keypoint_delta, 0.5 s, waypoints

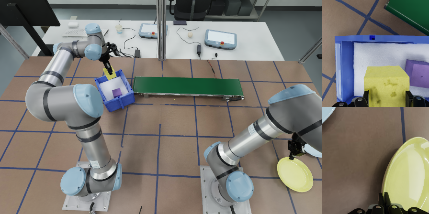R 757 990 253, -13 77 -63, -15 -64 -75, 4. L -351 827 788, 0 100 0, 50 0 -87, 50. Camera 1028, -1 85 52, 100 1 0

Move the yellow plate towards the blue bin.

R501442499500497497501502504 L501439499480501535520501465
